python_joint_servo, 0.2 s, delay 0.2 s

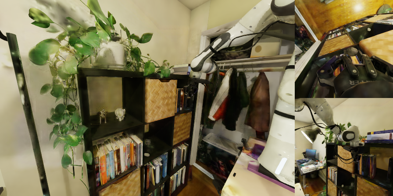R joints -4 -5 -12 -134 5 142 3, 528 -137 -194, 20 3 -98, 37 92 10, 40. Camera 66 683 -46, 77 -61 -19, -61 -79 2
arm.servo_j([-0.070, -0.086, -0.206, -2.346, 0.092, 2.477, 0.044])
arm.gripper.move(0.040)

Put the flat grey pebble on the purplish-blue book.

arm.servo_j([-0.122, -0.205, -0.250, -2.181, 0.006, 2.252, -0.034])
arm.gripper.move(0.000)
